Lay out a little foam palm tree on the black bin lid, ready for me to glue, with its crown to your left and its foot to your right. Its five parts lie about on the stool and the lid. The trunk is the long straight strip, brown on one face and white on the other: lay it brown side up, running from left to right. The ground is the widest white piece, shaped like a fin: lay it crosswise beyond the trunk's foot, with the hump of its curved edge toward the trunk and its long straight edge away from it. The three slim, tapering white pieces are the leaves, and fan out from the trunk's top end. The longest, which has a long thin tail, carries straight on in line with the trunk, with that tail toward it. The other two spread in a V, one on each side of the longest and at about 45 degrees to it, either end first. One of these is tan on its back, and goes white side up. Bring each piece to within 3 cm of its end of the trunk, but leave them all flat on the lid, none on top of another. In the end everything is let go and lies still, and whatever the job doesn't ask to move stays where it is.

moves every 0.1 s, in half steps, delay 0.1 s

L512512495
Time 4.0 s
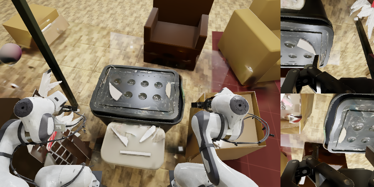C555 R581698366499587550400498501088e563657216 L391702363499588547400499501088e401658213

L525524489500502502500
L541538482498510506500
L547542480496516508500
L549544481493520510500
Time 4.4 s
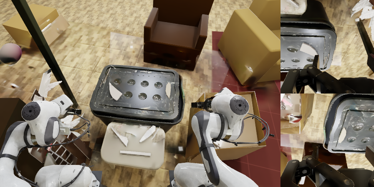C555 R581698366499587550400498501088e563657216 L398709360499589545400495508088e400661211

L547542480491522510500
L545542480491524510500
L545542480491524510500
L545544480493524510500
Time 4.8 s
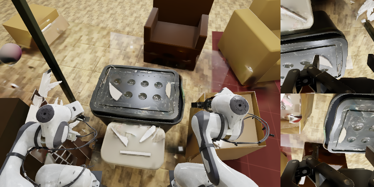C555 R581698366499587550400498501088e563657216 L407717356500592540404489524088e396662211

L545544480493524512500
L545542480493524510500
L547542480493524510500
L547544482492524508500
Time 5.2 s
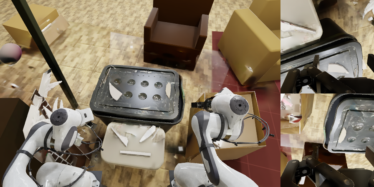C555 R581698366499587550400498501088e563657216 L416726352499594535411484542088e390661212

L547544482492522508500
L547544482492524508500
L547542482494524508500
L547544482494524506500e369474599
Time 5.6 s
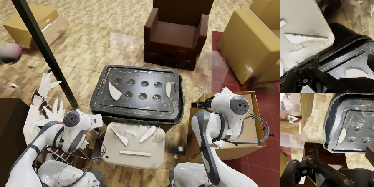C555 R581698366499587550400498501088e563657216 L426736348499596529421482559088e381657220

L549544483494524506500e327488635
L557550475492528504500e356490639
L553550479492526506500
R493514510498498498500 L537540490494524506500
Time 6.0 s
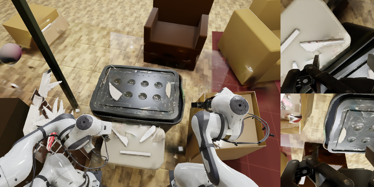C555 R581698366499587550400498501088e564656216 L437745343500597523435483574088e358653242

R485528519496496498500 L539542488494524506500
R476546535488490495500 L549544481492524504500
R474552539484486493500 L549544481492524504500
R474550543482484491500 L547542484492526504500
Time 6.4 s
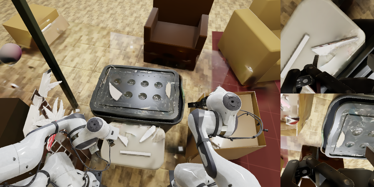C555 R578705370499590544400501496088e565651222 L445754339500598518450484585088e362644256

R476548541484484491500 L547544482492526504500
R474550539482482493500 L549544483492524504500
R474550539482482493500 L547544482490524503500
R474550541482482495500 L547542482490526503500
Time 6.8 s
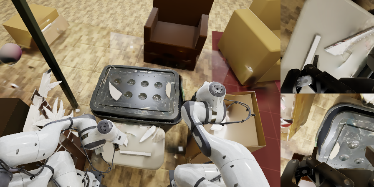C555 R572717378499595532402505482088e568639238 L455764335500599513468488594088e373636270

R474548539484484495500 L547542482492526502500
R474550539484484495500 L549544483492524502500
R474550541484482495500 L547546482492524502500
R474550541482482497500 L549544485492526502500
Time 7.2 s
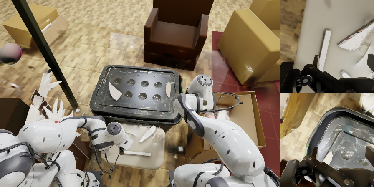C555 R567728386500598520405506469088e569632257 L464773331499600507487493599088e389631281

R476550541482482497500 L547546482492526500500
R476546535484484499500 L541544484492520500500
R478538529486486499500 L533538488494512500500
R483528523488488499500 L526530491496510500500
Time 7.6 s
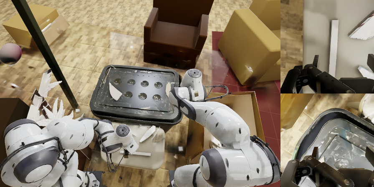C555 R561740394500600507410503456088e568629277 L474783327499600501505499600088e408630288

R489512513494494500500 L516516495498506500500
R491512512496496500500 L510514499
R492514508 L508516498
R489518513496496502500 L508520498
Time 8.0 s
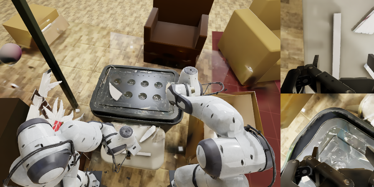C555 R560743396501600503412502452088e567630284 L476786326500600500507500600088e417631288

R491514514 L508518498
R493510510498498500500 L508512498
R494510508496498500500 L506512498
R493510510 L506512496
